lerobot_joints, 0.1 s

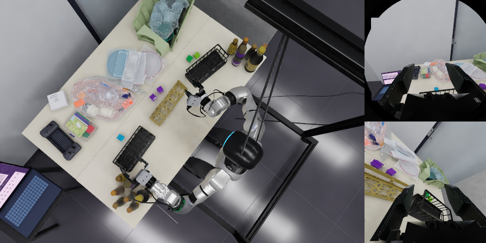R joints -55 -47 37 -32 79 71 -80, 363 -133 186, 97 -17 -19, 2 -70 72, 62. L joints -21 70 44 -17 -65 57 -3, 333 311 341, 100 -2 5, -1 -100 -9, 66. Camera 157 174 1410, 10 -12 -99, -78 -62 0
{"right_j1.pos": -54.8, "right_j2.pos": -46.5, "right_j3.pos": 37.5, "right_j4.pos": -31.8, "right_j5.pos": 78.6, "right_j6.pos": 70.9, "right_j7.pos": -79.8, "right_grip.pos": 78, "left_j1.pos": -21.3, "left_j2.pos": 70.2, "left_j3.pos": 43.6, "left_j4.pos": -17.3, "left_j5.pos": -65.2, "left_j6.pos": 56.8, "left_j7.pos": -3.2, "left_grip.pos": 82}

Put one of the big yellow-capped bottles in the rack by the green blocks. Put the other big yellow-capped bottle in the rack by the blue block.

{"right_j1.pos": -52.0, "right_j2.pos": -56.8, "right_j3.pos": 26.9, "right_j4.pos": -36.8, "right_j5.pos": 82.9, "right_j6.pos": 66.4, "right_j7.pos": -68.5, "right_grip.pos": 80, "left_j1.pos": -10.1, "left_j2.pos": 66.8, "left_j3.pos": 55.5, "left_j4.pos": -18.7, "left_j5.pos": -58.6, "left_j6.pos": 53.3, "left_j7.pos": -14.1, "left_grip.pos": 83}
